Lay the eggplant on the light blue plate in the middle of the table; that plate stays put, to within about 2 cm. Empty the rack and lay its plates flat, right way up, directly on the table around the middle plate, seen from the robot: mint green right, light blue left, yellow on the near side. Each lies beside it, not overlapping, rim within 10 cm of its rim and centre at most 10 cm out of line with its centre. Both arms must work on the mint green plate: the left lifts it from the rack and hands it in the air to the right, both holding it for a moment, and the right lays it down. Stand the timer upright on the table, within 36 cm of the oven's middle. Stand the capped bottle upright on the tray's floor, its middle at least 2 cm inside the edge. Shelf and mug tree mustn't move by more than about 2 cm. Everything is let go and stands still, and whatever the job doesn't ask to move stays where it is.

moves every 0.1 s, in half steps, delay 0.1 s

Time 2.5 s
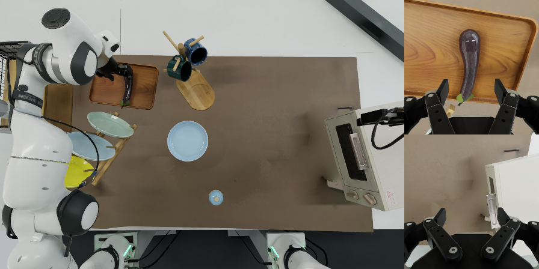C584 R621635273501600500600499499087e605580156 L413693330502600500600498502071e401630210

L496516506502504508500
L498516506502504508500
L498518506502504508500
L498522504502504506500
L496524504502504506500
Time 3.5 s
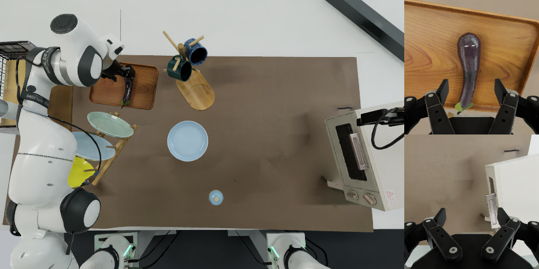C584 R621635273501600500600499499087e605580156 L413698331502600500600498502071e401632211

L494500500502504506500
L496500498502504506500
L498496496
L498494494
L498492494
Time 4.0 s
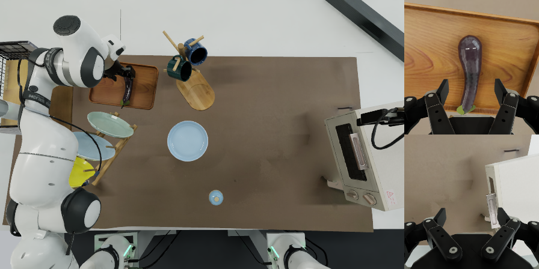C584 R621635273501600500600499499087e605580156 L413699331500600502600500500071e401631211

L498492496
L498496498
hold
hold
L502504502
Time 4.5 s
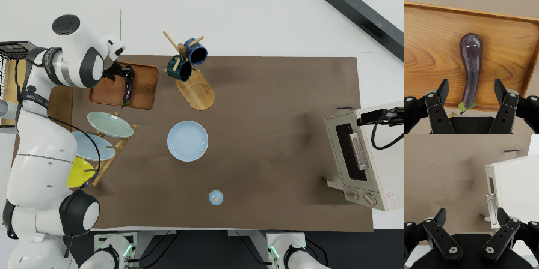C584 R621635273501600500600499499087e605580156 L413698331499600501600501500071e401629210

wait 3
L502518502
L502534502
L502552502500498500500
L504564500
L504568500
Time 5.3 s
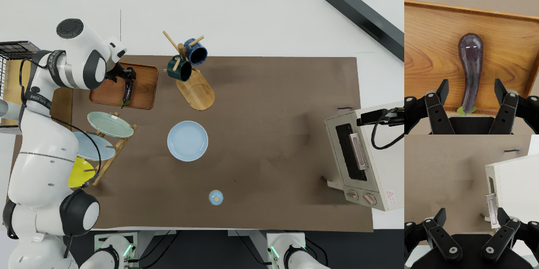C584 R621635273501600500600499499087e605580156 L413702330499600501600501500071e401629210

L504568502
L504558504500496500500
L504548504
L502530506
L502518506
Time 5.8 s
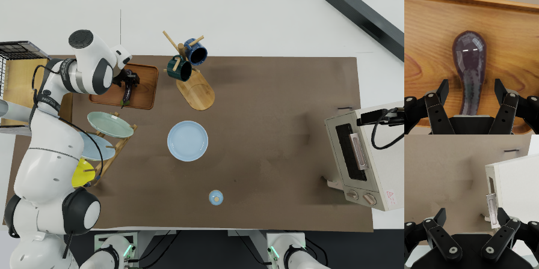C584 R621635273501600500600499499087e605580156 L413712330499600501600501499071e401630210

L502510508
L502506508
L502508508500494500460
L502508508500494500460
L502508508500494500460
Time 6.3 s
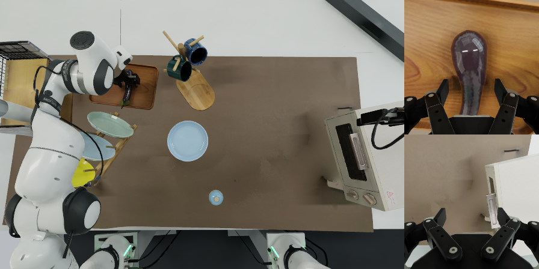C584 R621635273501600500600499499087e605580156 L413714330499600501600501500055e401631211

L502506508502496500460
L502502508502498500460
L502502506502498500467
L502478506500498500467
L502452504500500500467
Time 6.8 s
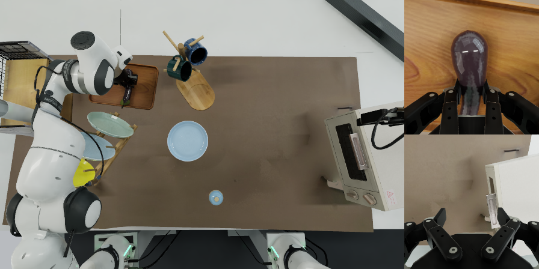C584 R621635273501600500600499499087e605580156 L413714331499600501600501502033e402631211

L516414488
L528386470
L547398447
L559416427
L565440409492500500490
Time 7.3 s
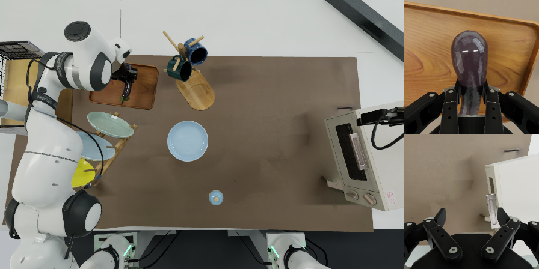C584 R621635273501600500600499499087e605580156 L420700331499600504600501502033e404627209

L547464413490500500490
L545472411492500500490
L547474409494502500490
L557472405
L547474415
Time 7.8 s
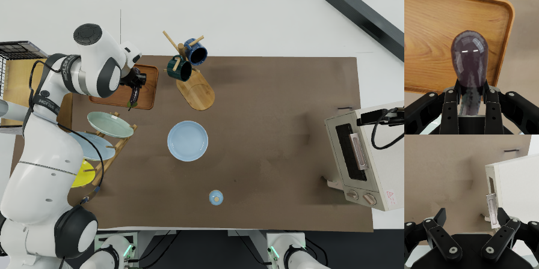C584 R621635273501600500600499499087e605580156 L431695321499600501600501502033e407617203

L551474409
L553476407494502500490
L559480401
L547482413
L549486413
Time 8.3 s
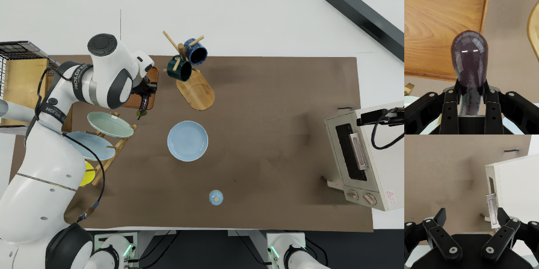C584 R621635273501600500600499499087e605580156 L442693311499600499600501502033e410609196

L551488409
L557490403
L545490413
L545492409496502502490
L547496407
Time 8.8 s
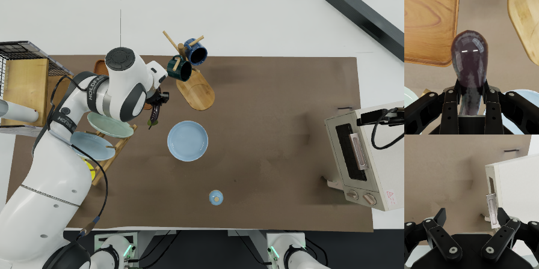C584 R621635273501600500600499499087e605580156 L453693301500600498600500503033e412604191

L555500403
L543498418
L543500414
L543502412
L551504405498504502490
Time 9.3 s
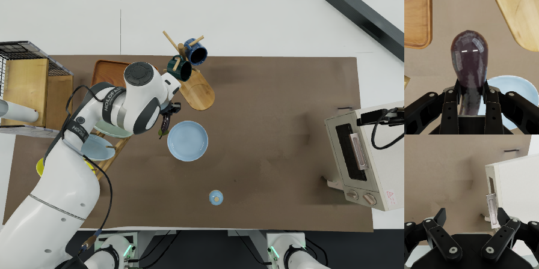C584 R621635273501600500600499499087e605580156 L464695291500600497600500503033e415601187

L539500416
L541502414
L543504414
L549508407
L533504420
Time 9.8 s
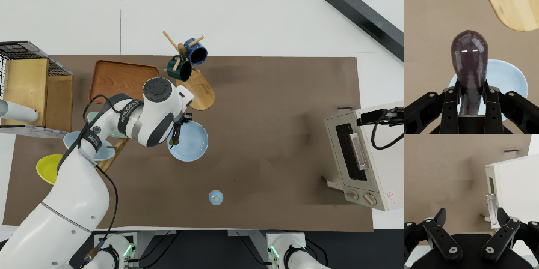C584 R621635273501600500600499499087e605580156 L475698282500600496600500503033e417599184

L527516424498502504490
L519524432
L515528438
L509532446
L503532454
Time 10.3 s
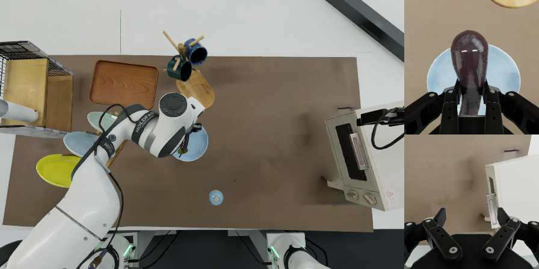C584 R621635273501600500600499499087e605580156 L482703274500600495600501503033e419598182

L500530462
L498528468
L498520470
L500520472
L500518472
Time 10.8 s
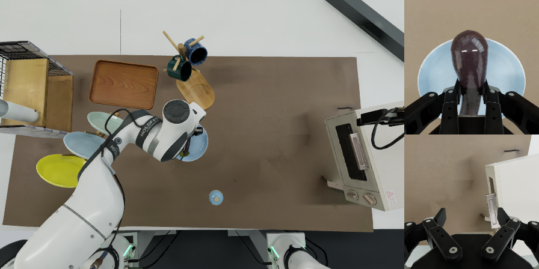C584 R621635273501600500600499499087e605580156 L483708272499600495600501503033e420599182

L502520474
L502520474
L502518474
L500514472
L498510472
